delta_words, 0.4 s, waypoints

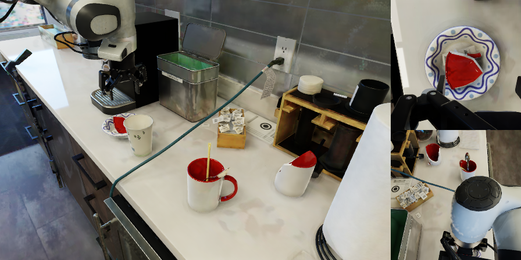R -230 395 799, -10 98 14, 82 0 57, 87. Camera 533, 1 55 83, 100 -1 0

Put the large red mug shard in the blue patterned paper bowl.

R left 2 near 2 tipaway 0 close 1
